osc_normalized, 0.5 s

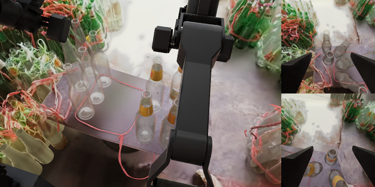R 459 -195 286, 73 6 -68, 8 -100 0, 86. L 399 182 306, 68 -9 -73, -11 -99 1, 86. Camera -13 -195 696, 55 16 -82, 29 -96 0

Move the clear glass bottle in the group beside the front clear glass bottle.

done
